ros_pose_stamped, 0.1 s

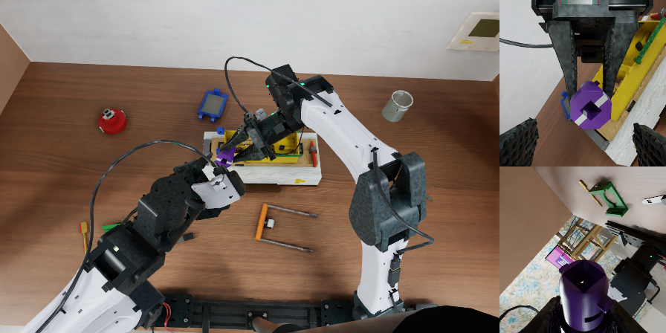R 308 74 224, -35 84 -42, -53 -55 -65, 28. L 249 97 258, 84 -38 -38, -54 -53 -66, 61. Camera -32 33 836, 45 0 -89, 3 -100 2
right_pose: {position: {x: 0.3085, y: 0.0742, z: 0.2239}, orientation: {x: -0.828, y: 0.156, z: 0.299, w: 0.448}}
right_gripper: {position: 0.0277}
left_pose: {position: {x: 0.2491, y: 0.0970, z: 0.2584}, orientation: {x: -0.681, y: 0.476, z: -0.547, w: 0.100}}
left_gripper: {position: 0.0613}

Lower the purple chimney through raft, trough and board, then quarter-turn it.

right_gripper: {position: 0.0000}
left_pose: {position: {x: 0.2601, y: 0.0943, z: 0.2470}, orientation: {x: -0.690, y: 0.467, z: -0.542, w: 0.106}}
left_gripper: {position: 0.0617}
